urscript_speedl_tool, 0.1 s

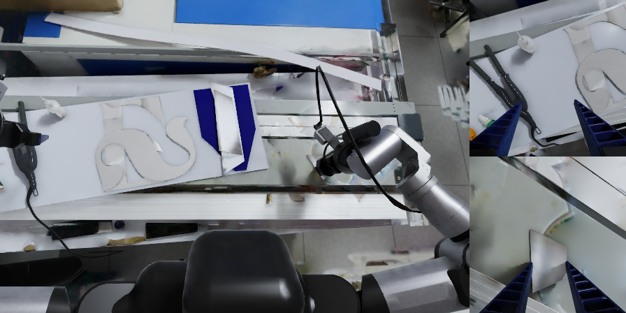R 324 848 208, -12 98 18, 84 0 55, 48. L -469 684 235, 6 93 37, 99 0 -17, 79. Camera 860, 5 96 26, 100 -5 0

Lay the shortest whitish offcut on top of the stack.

speedl(in_tool([0.007, -0.001, -0.049, 0.00, 0.00, 0.00]), a=5) # right
rq_move(190) # right
speedl(in_tool([0.000, 0.000, 0.000, 0.00, 0.00, 0.00]), a=5) # left
rq_move(60) # left
